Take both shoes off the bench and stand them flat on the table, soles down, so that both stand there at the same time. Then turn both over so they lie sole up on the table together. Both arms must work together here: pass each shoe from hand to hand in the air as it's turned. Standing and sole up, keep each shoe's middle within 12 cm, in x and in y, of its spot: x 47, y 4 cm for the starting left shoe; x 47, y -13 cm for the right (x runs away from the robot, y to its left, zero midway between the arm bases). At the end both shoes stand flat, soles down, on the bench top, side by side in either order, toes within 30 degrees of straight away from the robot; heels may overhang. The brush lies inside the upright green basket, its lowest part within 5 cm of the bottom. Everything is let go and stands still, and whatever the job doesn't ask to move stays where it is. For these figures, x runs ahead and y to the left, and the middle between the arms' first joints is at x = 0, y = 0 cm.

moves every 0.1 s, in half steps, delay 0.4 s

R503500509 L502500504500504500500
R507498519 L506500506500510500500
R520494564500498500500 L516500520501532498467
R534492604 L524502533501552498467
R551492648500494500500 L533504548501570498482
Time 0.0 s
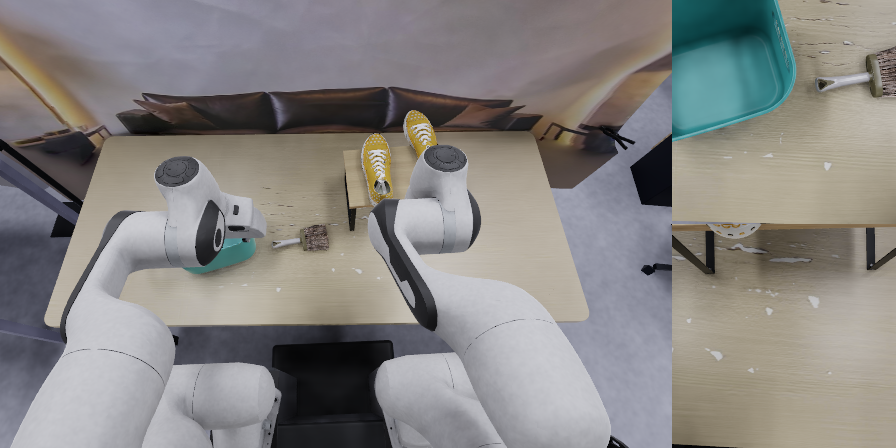C564 R545692339500600497600501508078e552604226 L436690334500600501600500503078e441605218

R562498678498492499500 L537508560499580497500
R567502696497492498500 L538532566498588499507
R570504702495492497500 L537556570498590499500
R570504707496490495500 L537596570498592499500
R567502707498490496500 L537628570497592501500
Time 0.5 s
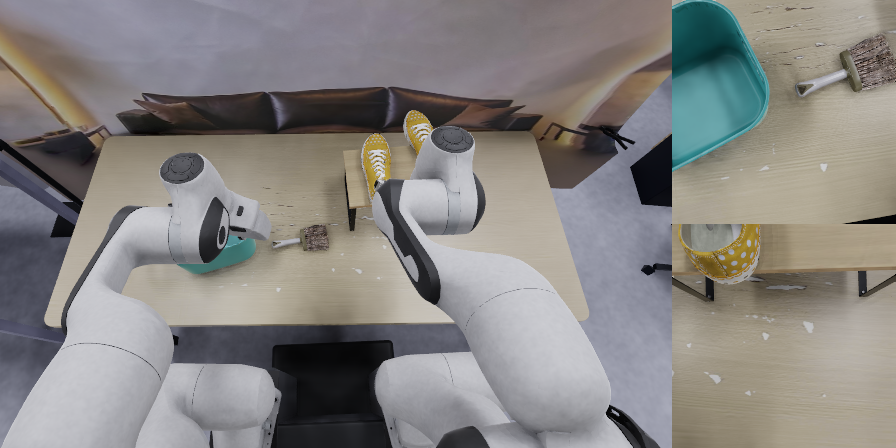C564 R548689350498600500600502508078e552602236 L440689337501600504598500479042e438604221

R566500704498490496500 L537650570497592501500
R563498698497490498500 L539662569497592501500
R554500668496490499500 L539666569497588501500
R542500640494492501500 L539664569498586499500
R526504594494494501500 L529656558497566501500
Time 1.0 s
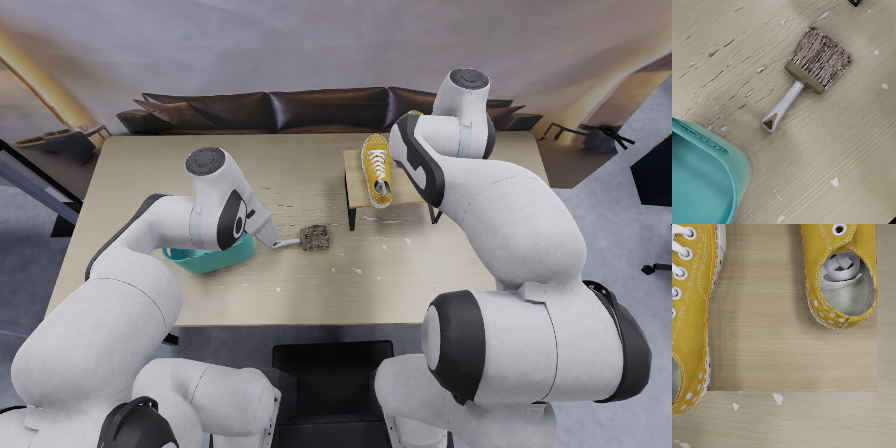C564 R559686383499600502599501511078e552599267 L447700348504600505572500430043e435600238

R515504558496496502500 L520650549497550501500
R506504530496496502500 L508620534497530501500
R503502514497496505500 L503592524497516501500
R503500507497496505500 L503556517500508500500
R502502504 L506530513
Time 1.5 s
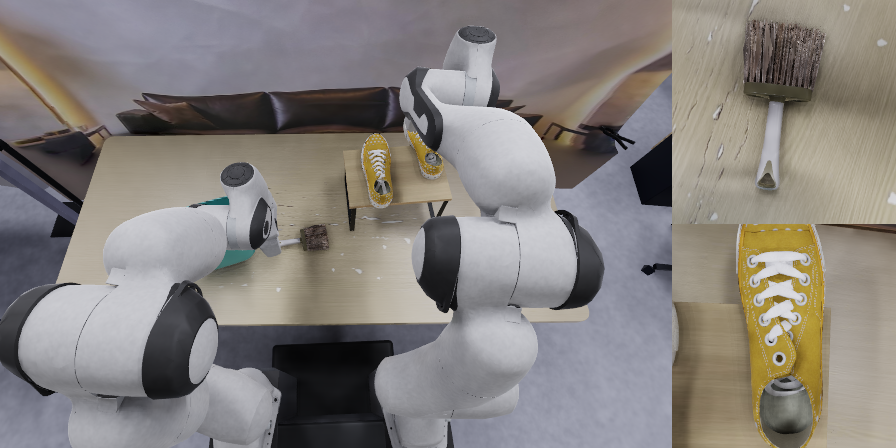C564 R568685409501600501599499514078e553605291 L454727357506600503528501404043e440600268

R503502502 L506514509
R503504502 L506508506
R502504504 L504506505
R501504503 L502508504
L503508502
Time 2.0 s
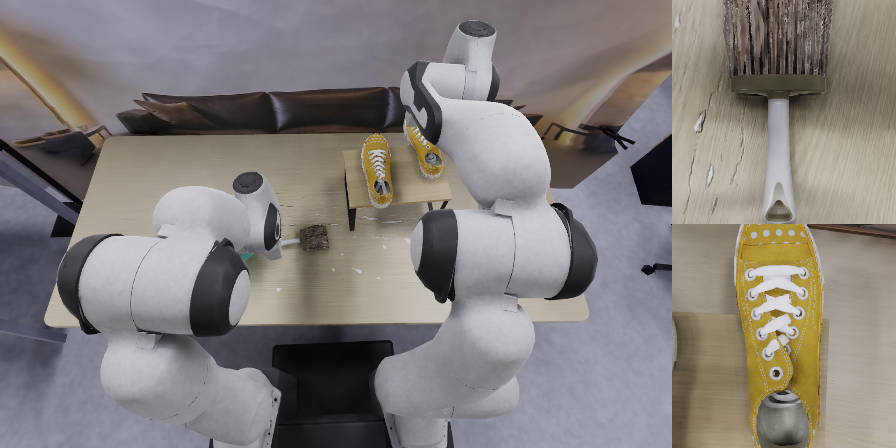C564 R568685411500600501599500515078e553607294 L454740360505600501519500402043e446604283

L502508501
L501506503
L499504502
hold
hold
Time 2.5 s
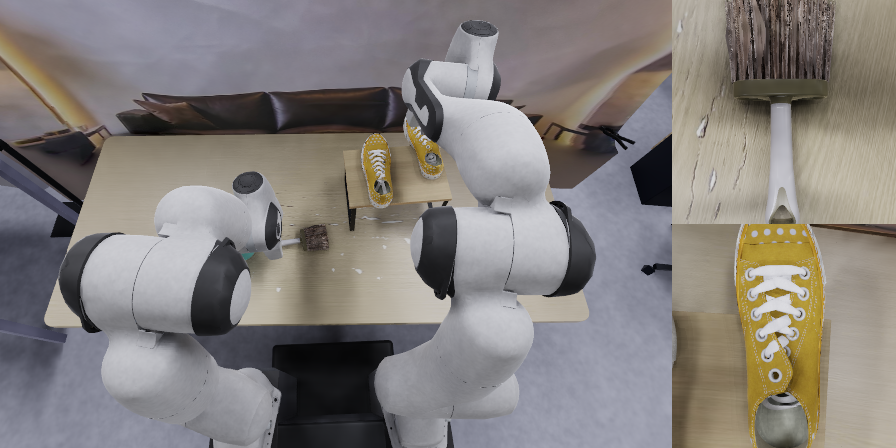C564 R568686411499600500599501516078e553607295 L455741360506600502519500402043e446605283

hold
hold
hold
hold
hold
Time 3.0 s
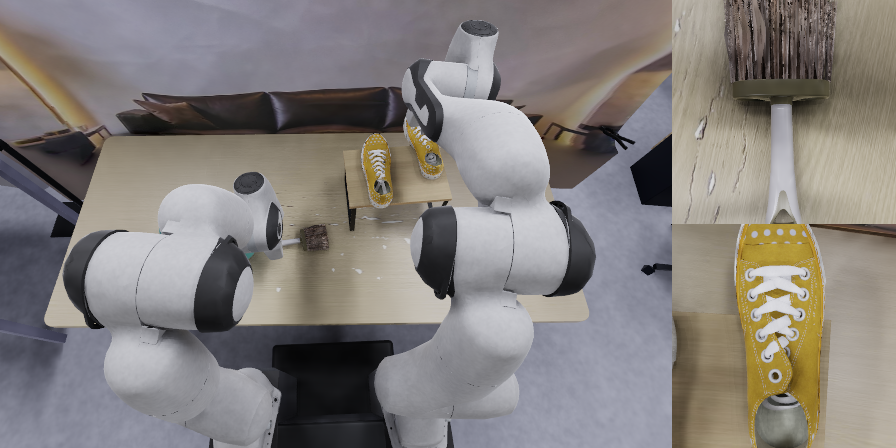C564 R568686412499600500599501516078e553608295 L455741361506600501518500402043e447605285

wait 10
R497510508500498500500 L502508501500502500500
R496520517500496500500 L505520503
R495554526500492500500 L505552503
R496588536501490498500 L507584504
R498616535501492498500 L505600503
R500634529 L504606505
R500628522 L503586509
R500614514 L503564514
R501580513 L502542516
R499554512 L503526514
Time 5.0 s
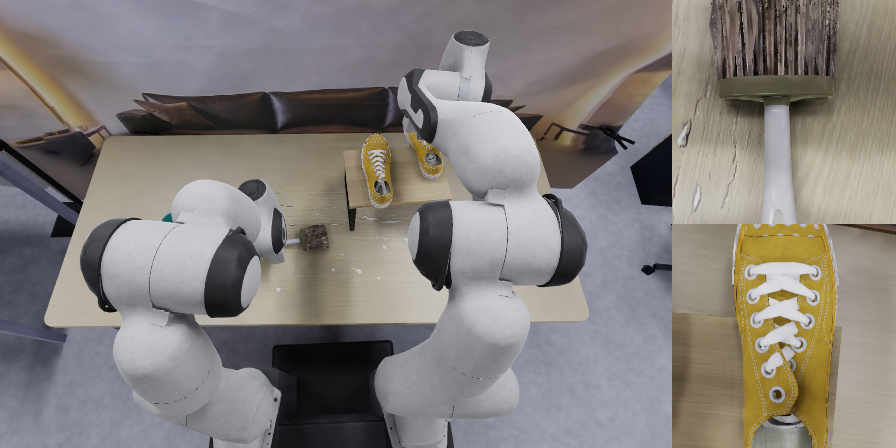C564 R567696414500600499598501519078e553610299 L456749360507600502518501402043e448608290

R499528512 L502522511
R501516510 L502520508
R501510510 L503522507
R501510510 L501524506
R499510509 L500520507
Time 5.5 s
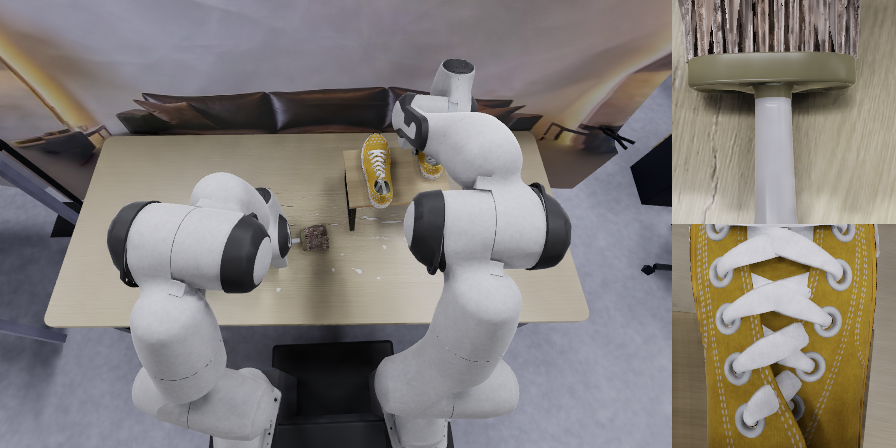C564 R567712415500600497598500519078e553614306 L456759360506600501518500402043e450614299

R499510509 L500518507
R500510507 L500514507
R501510506 L500512507
R502508504 L501512506
R502504501 L501512506
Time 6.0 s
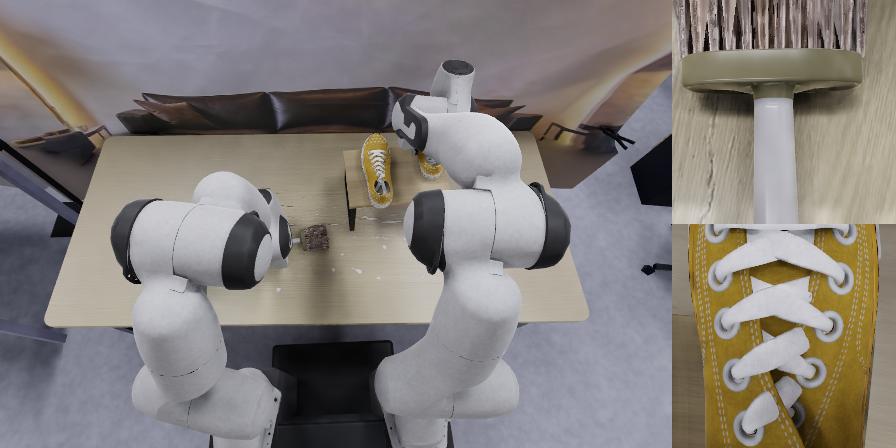C564 R567712415500600498598500520078e553615306 L457760360506600501518500402043e450615300

L501510506
L502508504
L501504503
hold
hold
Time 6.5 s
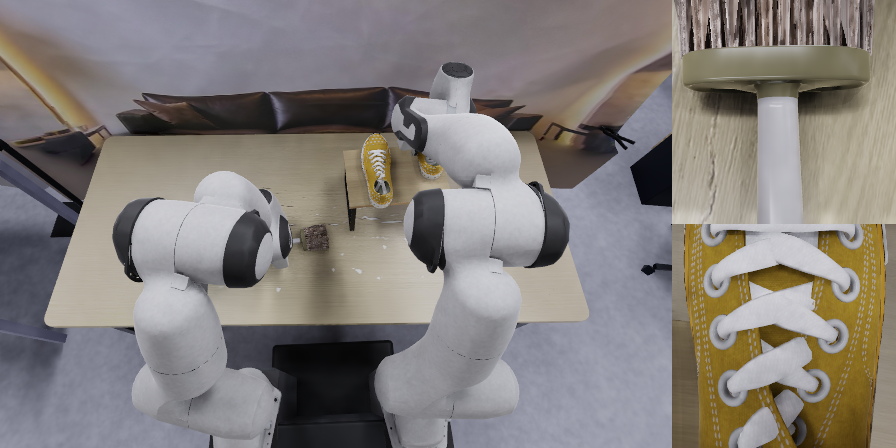C564 R567714416500600500598500520078e553615307 L457761361506600501518500402043e450616301

hold
R500504500
R500510500
R501520498
R501530498
R501532498
R501526498
R500518500
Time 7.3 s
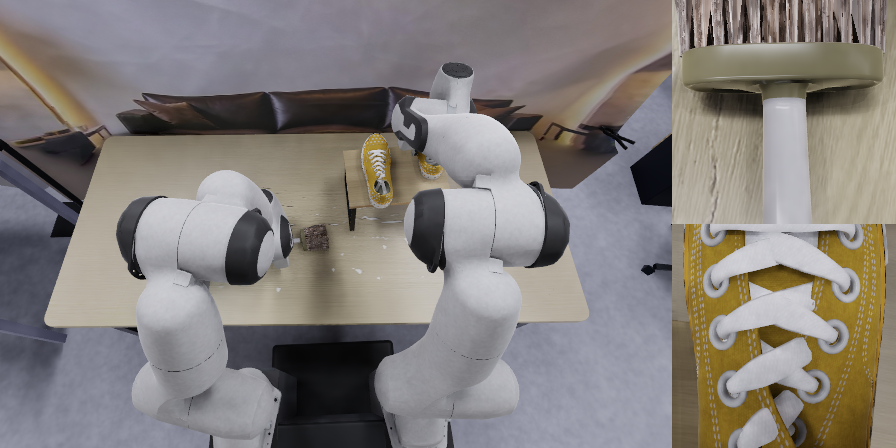C564 R567714416500600500598500520078e553615307 L457762361506600501518500402043e450617303

R500510500
R500504500
hold
hold
hold
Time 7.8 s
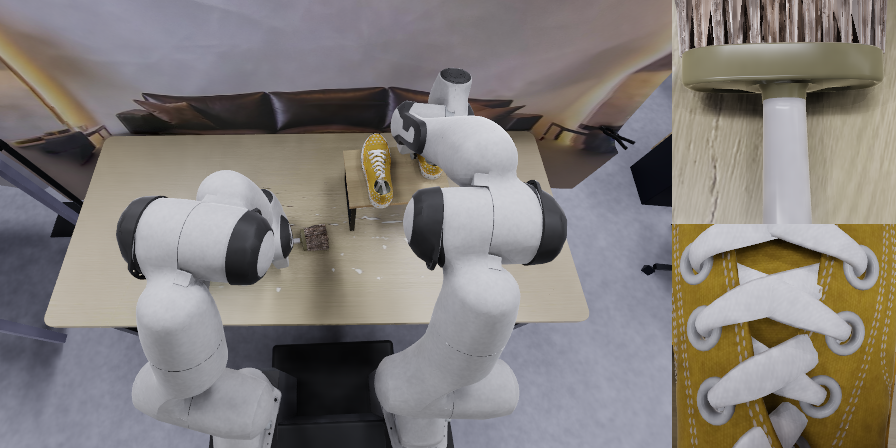C564 R567718416500600500598500520078e553616308 L457762361506600501518500402043e450617302

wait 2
R500502500500500500460 L499500497498502499460
R500502500500500500460 L499500497498502499460
R500502500500500500460 L499500497497502501471
R500502500500500500460 L499500497497500501480
R500502500500500500460 L499500497497500501481
L499500497497500501481
hold
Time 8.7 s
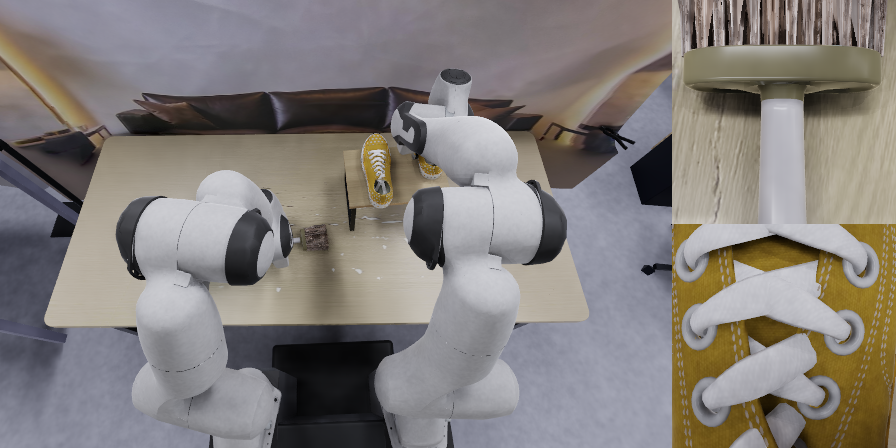C564 R567718416500600500598500520069e553616308 L457762362506600502517500401020e450616302

hold
hold
hold
hold
hold
R500492500 L502488501
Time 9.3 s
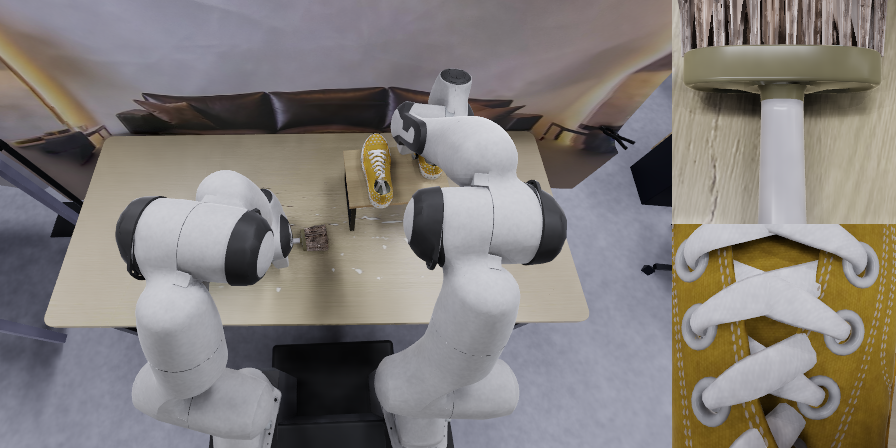C564 R567718416500600500598500520069e553616308 L457762361506600501517500401020e450616302

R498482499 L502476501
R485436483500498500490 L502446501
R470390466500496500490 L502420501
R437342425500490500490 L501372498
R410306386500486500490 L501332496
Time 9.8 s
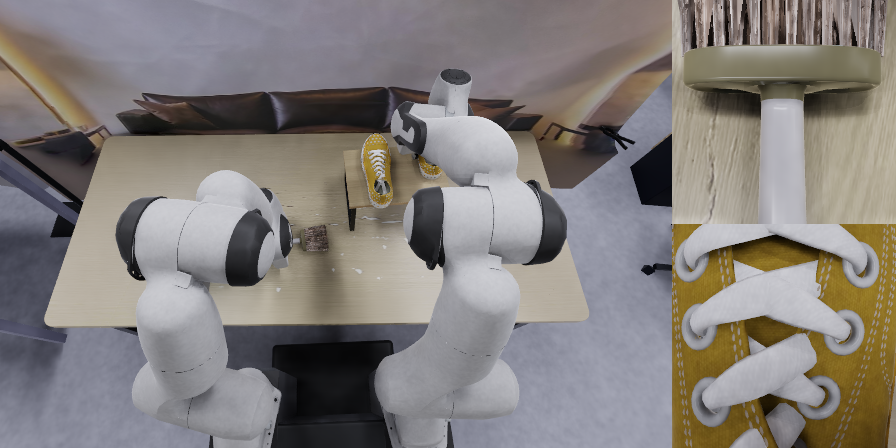C564 R567718416500600500598500520069e553616307 L456762361506600500516499401020e450616301

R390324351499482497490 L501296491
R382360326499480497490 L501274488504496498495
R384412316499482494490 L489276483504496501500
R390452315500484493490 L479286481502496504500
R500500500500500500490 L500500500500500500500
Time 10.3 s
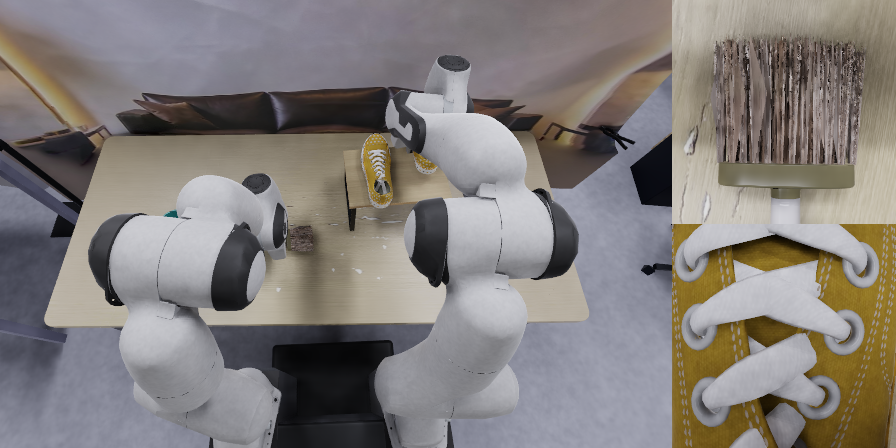C564 R558703410497600500597503525069e552610298 L457745363505600499515498401003e448608289

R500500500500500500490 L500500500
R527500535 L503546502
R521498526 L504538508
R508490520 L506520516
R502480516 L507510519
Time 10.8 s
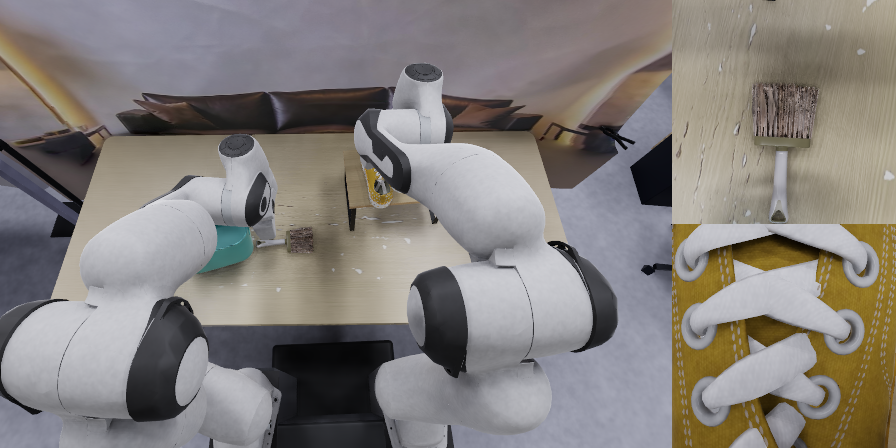C564 R538691388496600499593505537069e549600275 L455711362505600500516499401000e438599261

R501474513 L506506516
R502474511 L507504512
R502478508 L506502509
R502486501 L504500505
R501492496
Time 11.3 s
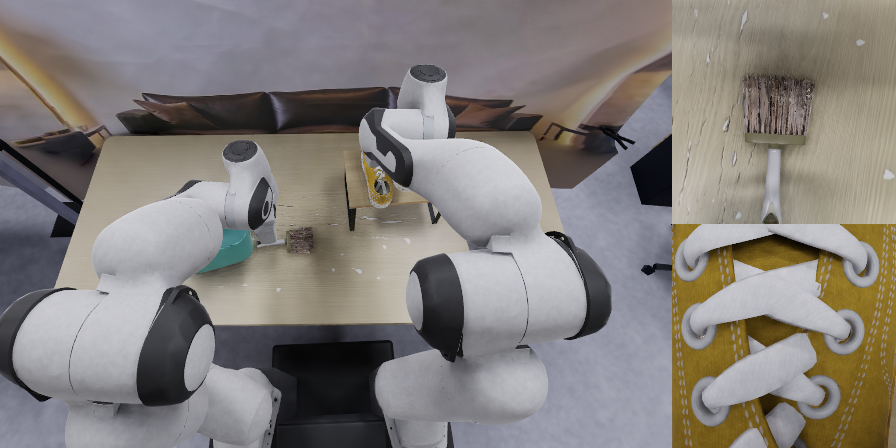C564 R541694390496600498593505536069e549601278 L455716361504600498516498401000e439599264

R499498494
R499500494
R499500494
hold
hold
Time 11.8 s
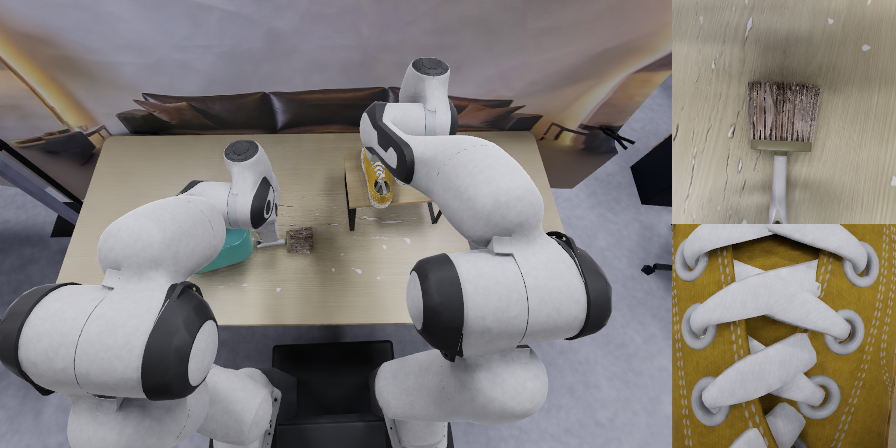C564 R541691392495600500593504535069e549601278 L456716362505600499516498401000e440599266

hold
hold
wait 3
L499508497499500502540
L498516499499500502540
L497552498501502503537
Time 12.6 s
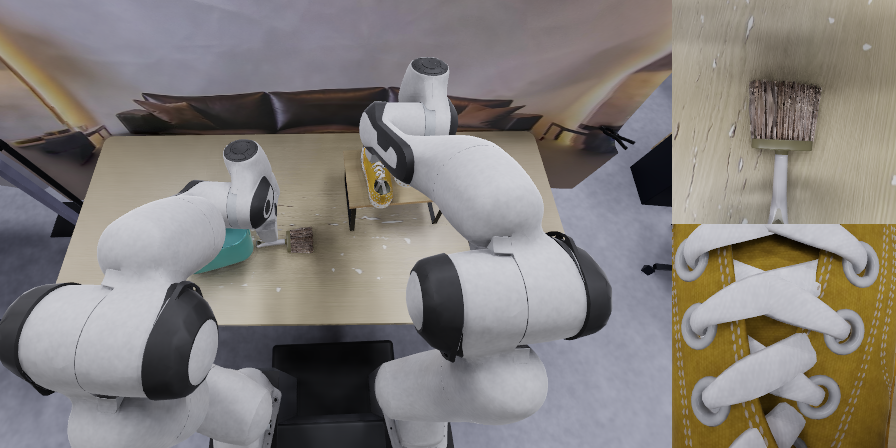C564 R541691392496600499593505535069e549601278 L456716362505600499516498401000e440599266

L494586498501504506516
L491622499500506507500
L489646498500506507500
L490650501500506507500
L491644503500506507500
L492612504501506506500
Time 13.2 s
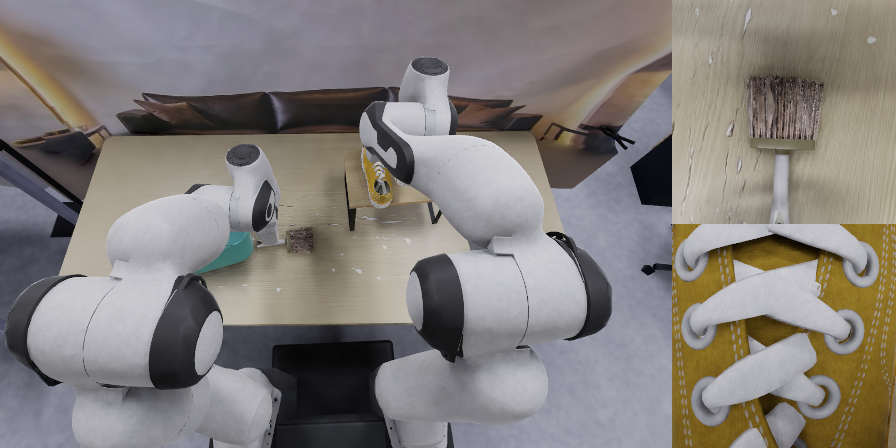C564 R541691392495600499593505535069e549601278 L455722362504600500515499401045e441600270

L496582507501504506500
L498544511
L500518514
L503504514
L502498511
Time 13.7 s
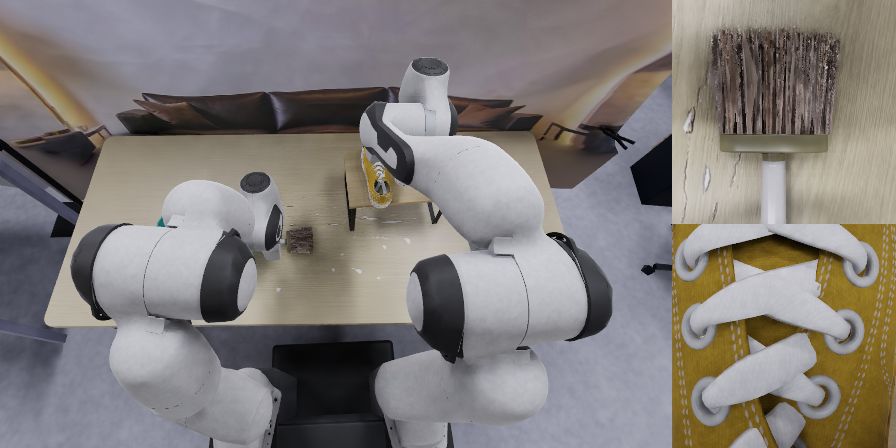C564 R541691391495600499593505535069e549601278 L453746361500600498511499401045e447607288

L502500508
L501500506
L501500506
hold
hold
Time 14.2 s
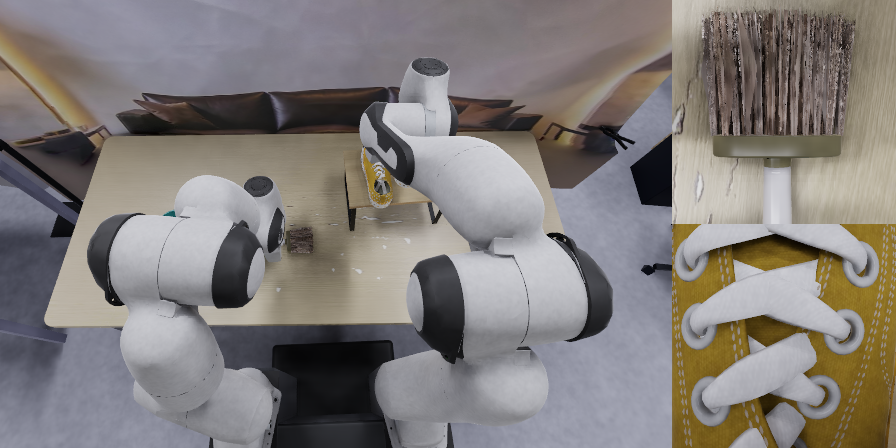C564 R541691391495600499593505535069e549601278 L453750362499600499511499401045e449609292

hold
hold
hold
hold
hold
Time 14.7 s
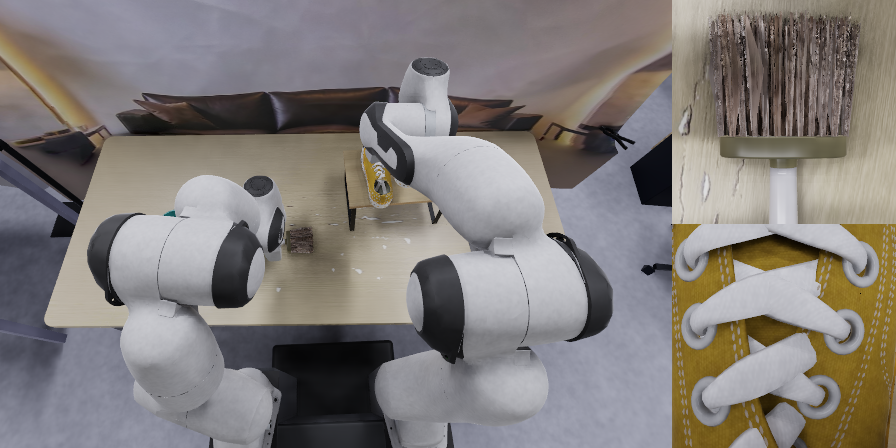C564 R541691391495600499593505535069e549601278 L453750362499600499511500401045e449610292

hold
L497512498
L494524498
L492546497
L494564498
L496562499
L496552502
L498536503
L498520506
L498512506
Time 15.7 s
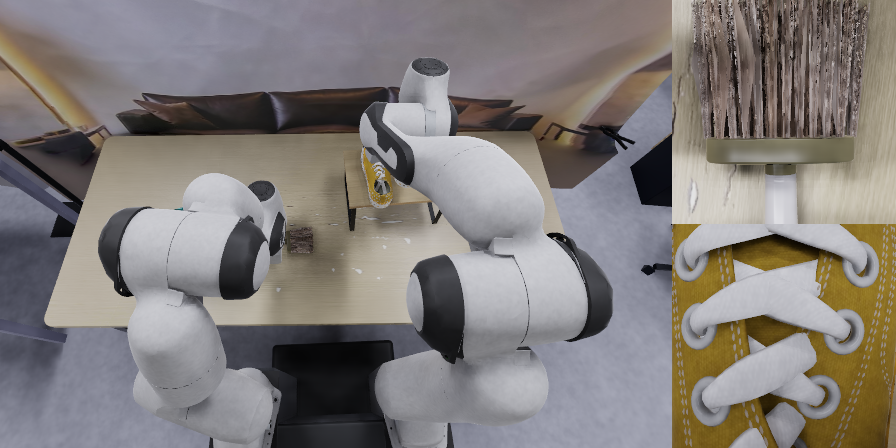C564 R541691391495600499593505535069e549601278 L453755362498600500510500400045e450612296

L497508505
L498506503
L496506502
L497504501
hold
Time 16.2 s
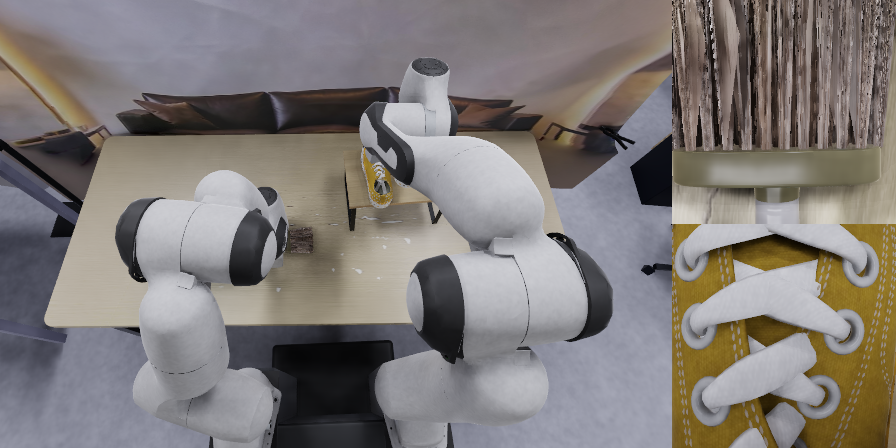C564 R541691391495600499593505535069e549601278 L453762362498600499509500400045e451616302

hold
hold
hold
L499498502501500498463
L500498500501500498463
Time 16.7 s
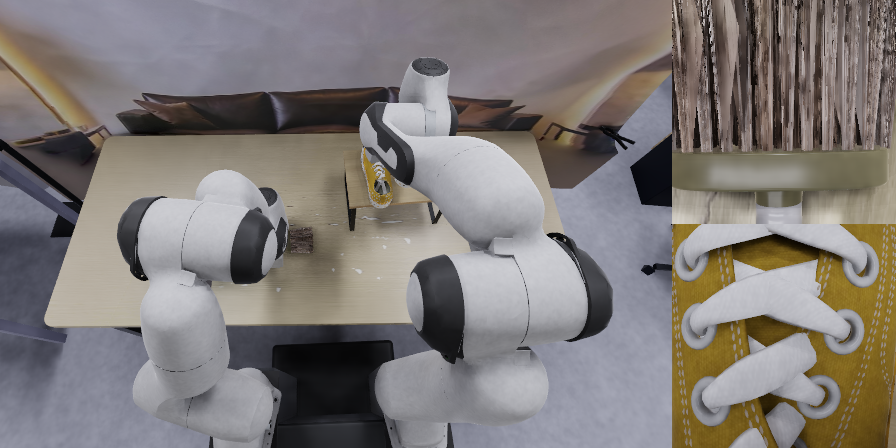C564 R541691391495600499593505535069e549601278 L453763362498600499509500400045e451617303

L500500500500500500478
L501500498500500500492
L501500498500500500492
L501500498500500500492
hold
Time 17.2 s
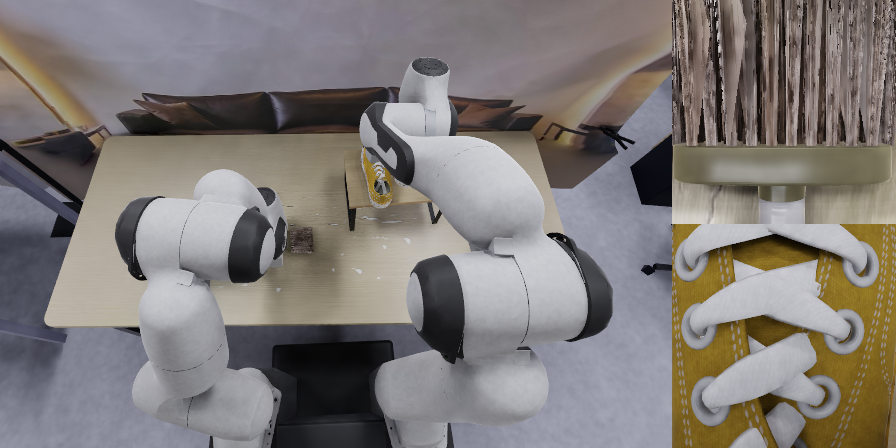C564 R541691391495600499593505535069e549601278 L453763362499600500510500401016e450617303

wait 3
L500494500
L500490500
L509486494500496500490
L519482489500494500490
L544482474500486500490
L567482460500478500490
L585482448500472500490
L594482442500468500490
L593482439502466501490
L590482440502466501490
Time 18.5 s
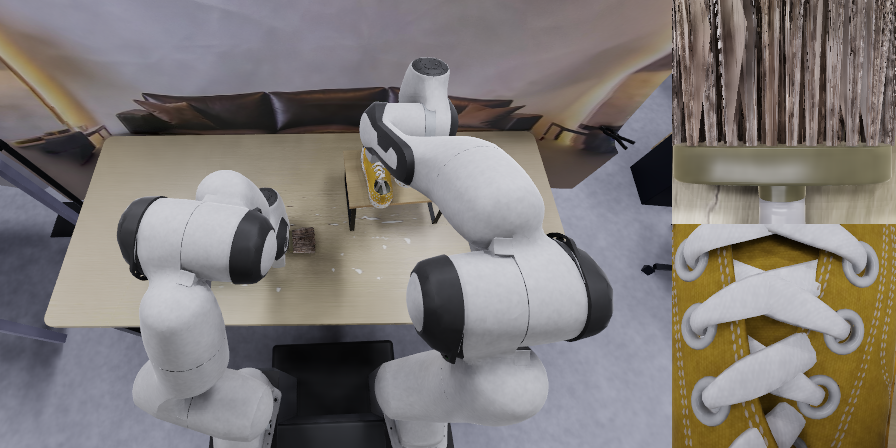C564 R541691391495600499593505535069e549601278 L455762361499600500513500401016e452617302

L573482448502468501490
L558484456502472501490
L530488472502480501490
L510494485502486501490
L496496492502490501490
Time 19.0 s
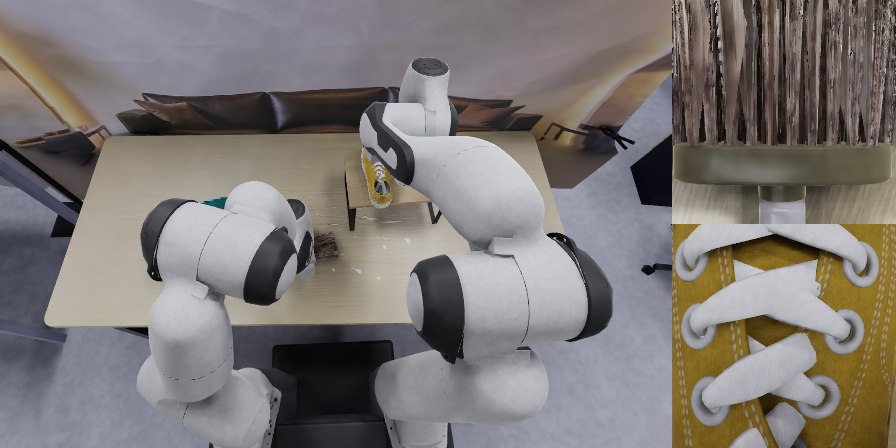C564 R541691391495600499593505535069e549601278 L475762351500600499531499405016e460615297

L493498496502492501490
L493498496502494501490
L495498497
L495498497501496503525
L495498497499496502525
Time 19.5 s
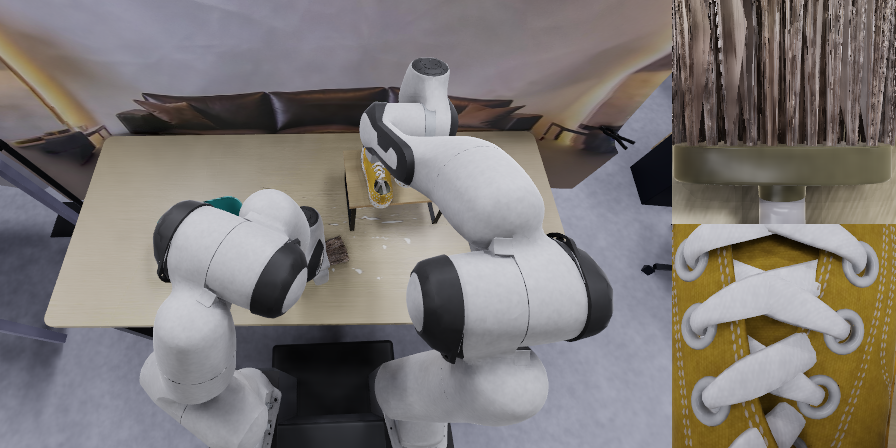C564 R541691391495600499593505535069e549601278 L480762348500600499537499407016e464615295

L495498497499496502522
L497498498
L498498496
L498498496
L501498496
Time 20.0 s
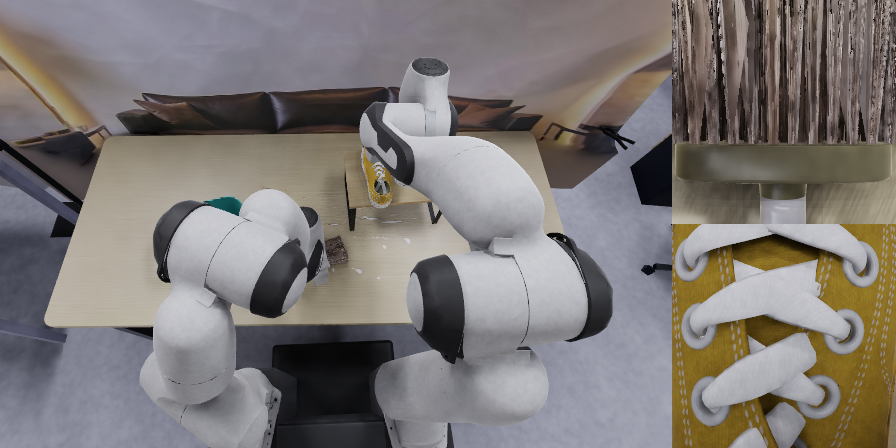C564 R541691391495600499593505535069e549601278 L480762348500600499537499407041e464615295

L501498496
hold
hold
L500496500
L500496500
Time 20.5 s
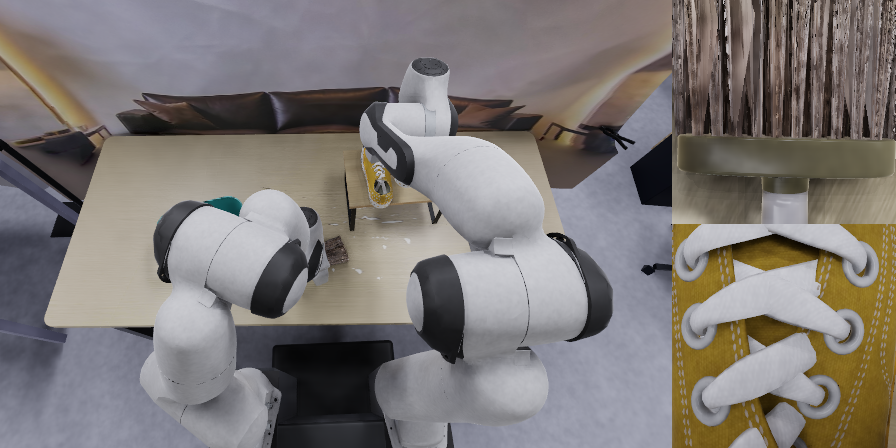C564 R541691391495600499593505535069e549601278 L479762348499600499539500408039e464615295

L500482500501500498500
L500470500
L495464497507500483500
L492464494513500470500
L482472491521500447500
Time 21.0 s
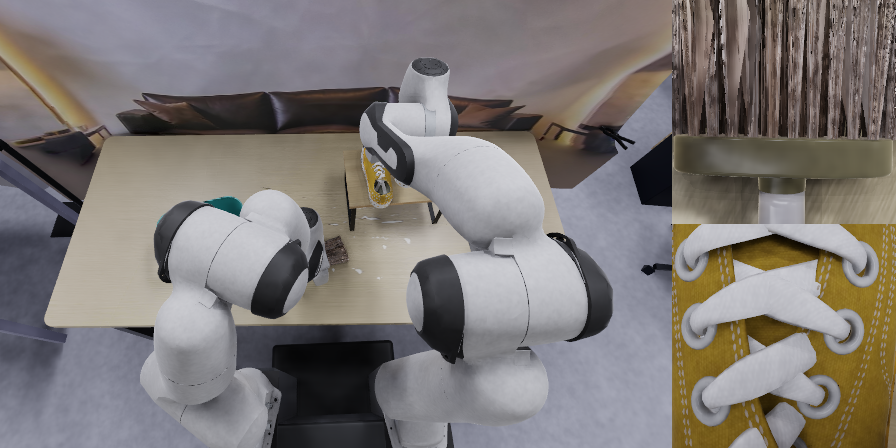C564 R541691391495600499593505535069e549601278 L479762348499600499539500408039e463615295

L467480492530500433500e210544577
L463486495535500425500e144592581
L467488500543498413500e089644567
L483484508541498417500e111654552
L498474521543496421500e137656531
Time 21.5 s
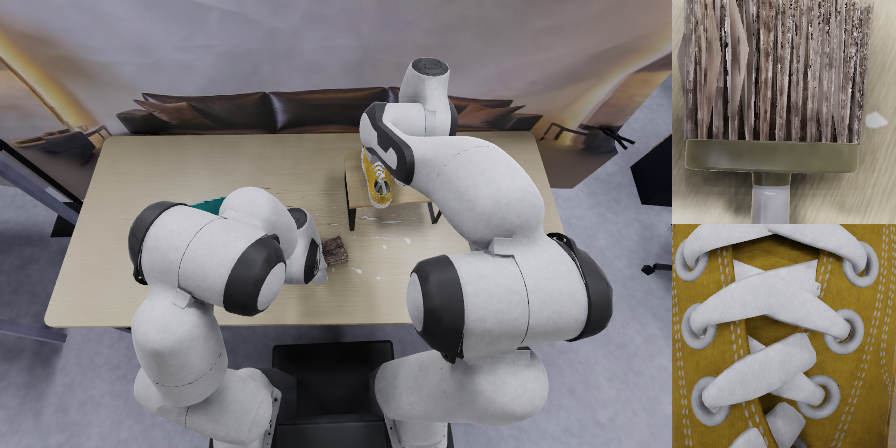C564 R541691391495600499593505535069e549601278 L480758346511599502539498408039e453613296

L512460537542494429500e189640510
L517450550539492442500e251618492
L515454550533490457500e324590484
L513470538522492474500
L516484523513496487500
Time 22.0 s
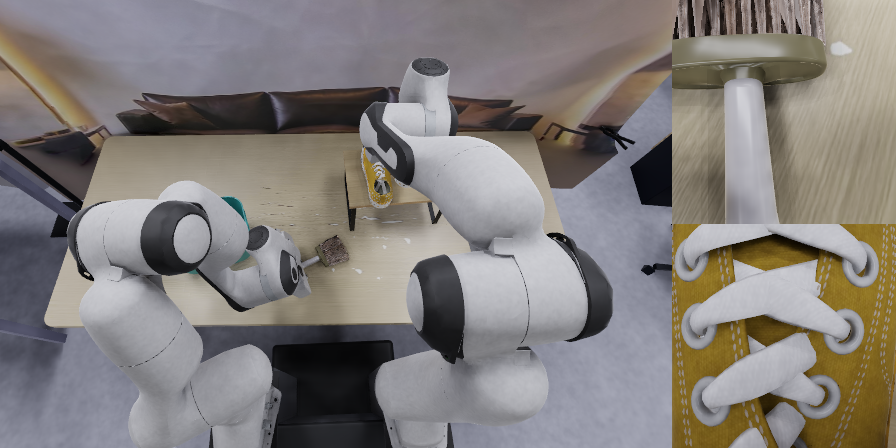C564 R541691391495600499593505535069e549601278 L473763339532595505536493407039e425620304

L517488514509498494500
L514488514509500497500
L507488514508498498500
L505494511507498497500
L501498506
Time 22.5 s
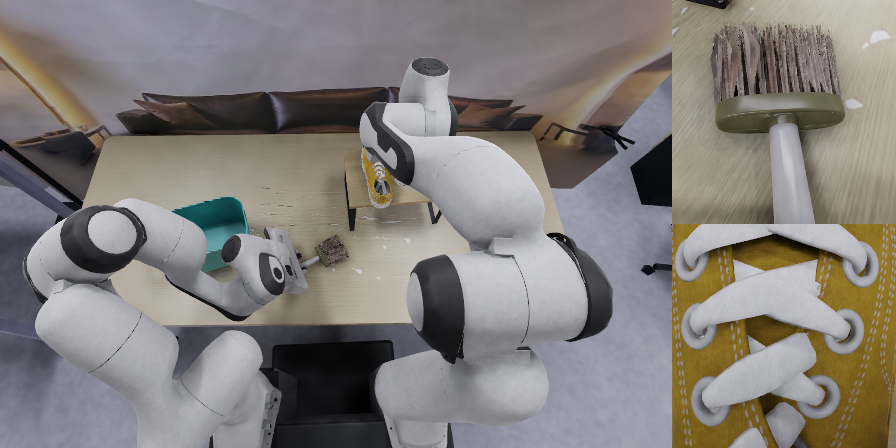C564 R541691391495600499593505535069e549601278 L474758344550585518538496408039e398631303

hold
hold
L496502502
L496500502
hold
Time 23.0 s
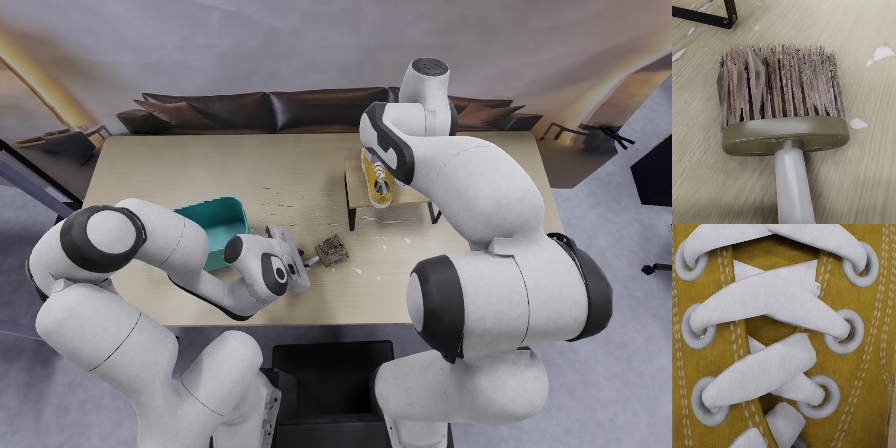C564 R541691391495600499593505535069e549601278 L475757345551584521539499408039e398632304

hold
hold
hold
hold
hold
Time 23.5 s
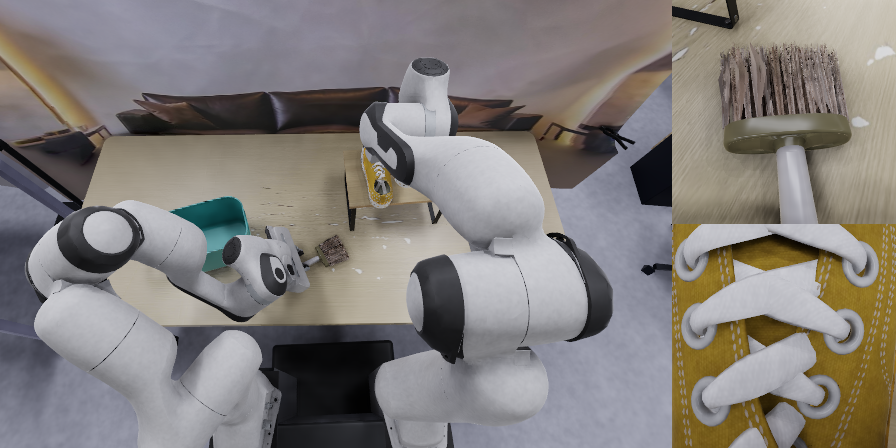C564 R541691391495600499593505535069e549601278 L475757346551583522539500408039e396633304

L503504499499498502500
L506508499499494502500
L512514496499490502500
L518520495499484502500
L519522493499486502500
L518522495497488501500
L513522499498492499500
L508520503498492499500
L504518505497494501500
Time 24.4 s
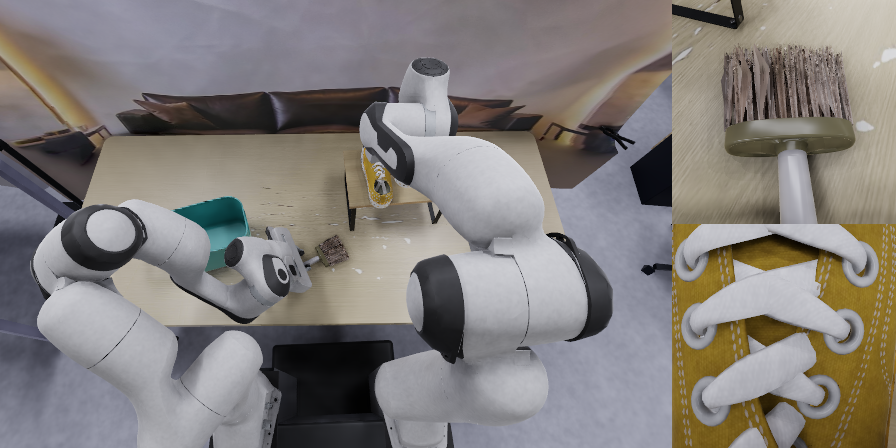C564 R541691391495600499593505535069e549601278 L476757346550583524542500409039e397635305

L504516505
L505512503
L503510502
L502508501
L502508501
